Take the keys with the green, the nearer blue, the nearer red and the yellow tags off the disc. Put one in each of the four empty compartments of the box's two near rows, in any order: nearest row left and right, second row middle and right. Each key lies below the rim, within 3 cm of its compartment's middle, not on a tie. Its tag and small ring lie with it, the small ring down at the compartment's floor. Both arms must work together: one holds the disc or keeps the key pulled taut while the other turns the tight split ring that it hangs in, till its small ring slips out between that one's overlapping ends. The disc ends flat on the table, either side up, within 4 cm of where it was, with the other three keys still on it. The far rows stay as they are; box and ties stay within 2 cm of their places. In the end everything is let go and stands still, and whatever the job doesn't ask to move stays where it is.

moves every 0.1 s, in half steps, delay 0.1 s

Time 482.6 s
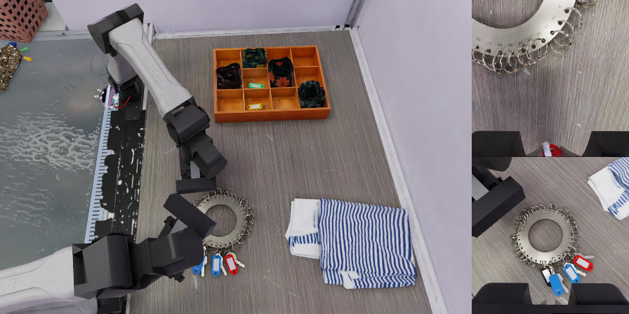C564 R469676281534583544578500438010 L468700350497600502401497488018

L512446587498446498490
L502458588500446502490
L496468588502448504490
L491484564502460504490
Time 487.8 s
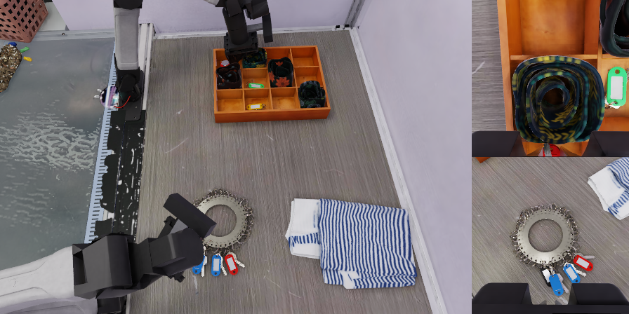C564 R469676281534583544578500438010 L493700437520598502501502400018

L496526494496498504490
L496524494496498504490
L496524494496498504490
L494524492496498504490
L494524492496498504490
L494524492496498504490
L494524492496498504490
L494524492496498504490
L496520494496498504490
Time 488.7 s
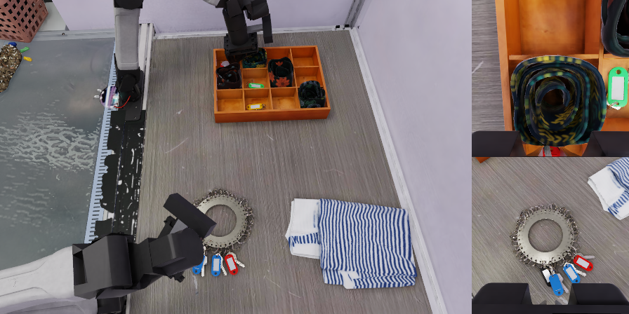C564 R469676281534583544578500438010 L493701437520598502501501400018

L498516496
L500508498
hold
hold
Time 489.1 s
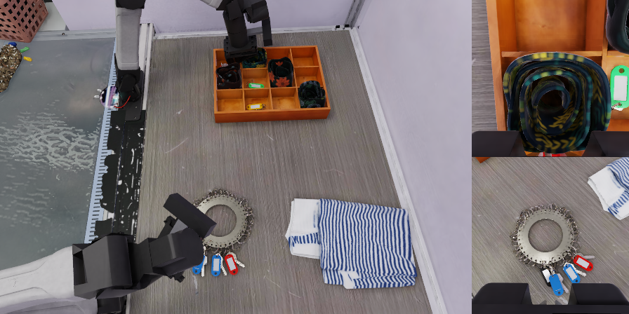C564 R469676281534583544578500438010 L493703437518598500501500400018

hold
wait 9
L500504500500500500514
L500506500500500502511
L500506500500500502510
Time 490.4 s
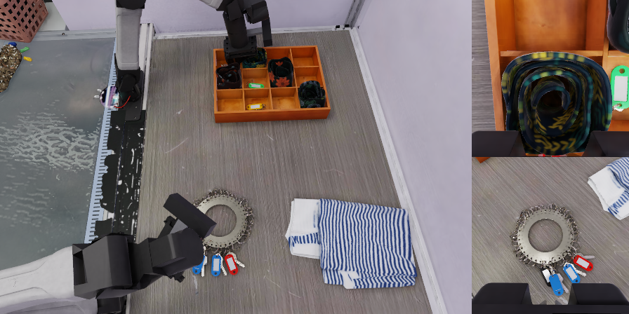C564 R469676281534583544578500438010 L493704436518598500502500400025

hold
L500468500
L500436500
L500406500
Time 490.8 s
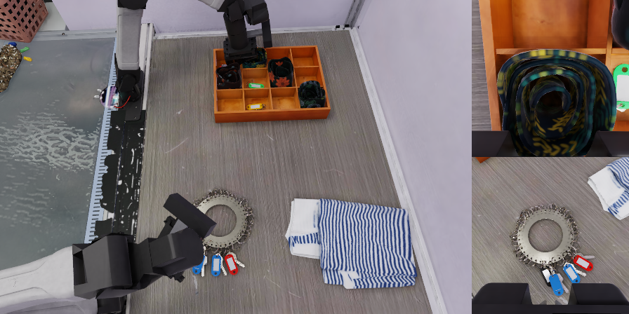C564 R469676281534583544578500438010 L492704436516599499502499400027

L502384502
L496374500
L486372495
L482402465500504496500
